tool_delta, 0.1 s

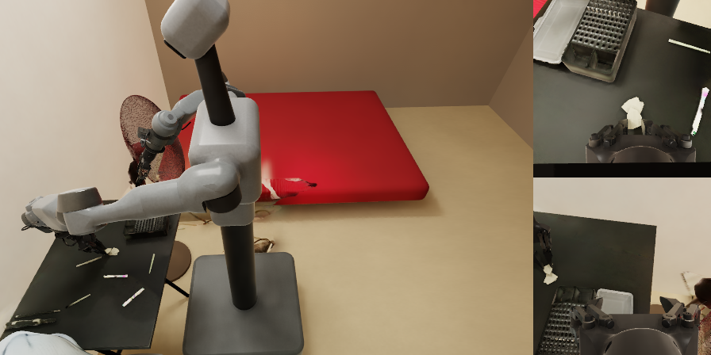R -544 946 979, -54 83 -14, -22 2 98, 89. L -636 1083 715, 37 92 12, 41 -5 -91, 23. Camera 1113, 0 69 72, 100 0 0

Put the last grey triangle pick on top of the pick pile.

L501499500500500500495
